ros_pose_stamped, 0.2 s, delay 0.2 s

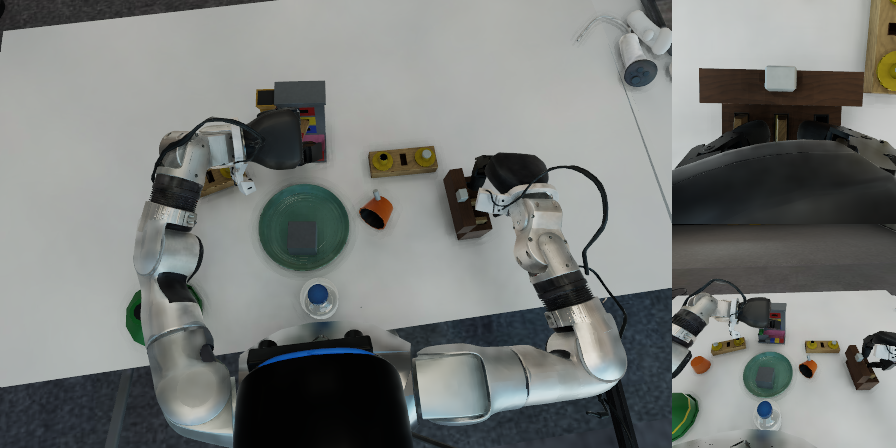R 277 -296 94, -2 28 -96, 100 6 0, 20, tips -22 67 121, -22 102 122, -53 48 55. L 385 27 140, 39 -13 -91, -31 -95 1, 20, tips 23 67 120, 28 105 118, 58 47 55. Camera 61 -17 725, 29 -3 -96, -10 -100 0
right_pose: {position: {x: 0.2768, y: -0.2956, z: 0.0939}, orientation: {x: -0.677, y: -0.722, z: -0.097, w: 0.106}}
right_gripper: {position: 0.0200}
right_thumb: {thumb_x: -0.0223, thumb_y: 0.0674, thumb_z: 0.1210}
right_index: {index_x: -0.0224, index_y: 0.1023, index_z: 0.1216}
right_middle: {middle_x: -0.0535, middle_y: 0.0478, middle_z: 0.0548}
left_pose: {position: {x: 0.3854, y: 0.0272, z: 0.1401}, orientation: {x: 0.966, y: -0.152, z: 0.208, w: 0.036}}
left_gripper: {position: 0.0203}
left_thumb: {thumb_x: 0.0234, thumb_y: 0.0675, thumb_z: 0.1205}
left_index: {index_x: 0.0279, index_y: 0.1048, index_z: 0.1177}
left_middle: {middle_x: 0.0580, middle_y: 0.0469, middle_z: 0.0554}

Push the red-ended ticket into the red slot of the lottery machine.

right_pose: {position: {x: 0.2759, y: -0.3010, z: 0.0943}, orientation: {x: -0.684, y: -0.717, z: -0.091, w: 0.099}}
right_gripper: {position: 0.0168}
right_thumb: {thumb_x: -0.0224, thumb_y: 0.0673, thumb_z: 0.1210}
right_index: {index_x: -0.0223, index_y: 0.1017, index_z: 0.1214}
left_pose: {position: {x: 0.3863, y: 0.0279, z: 0.1434}, orientation: {x: 0.965, y: -0.152, z: 0.210, w: 0.036}}
left_gripper: {position: 0.0000}
left_thumb: {thumb_x: 0.0235, thumb_y: 0.0674, thumb_z: 0.1205}
left_index: {index_x: 0.0280, index_y: 0.1051, index_z: 0.1177}
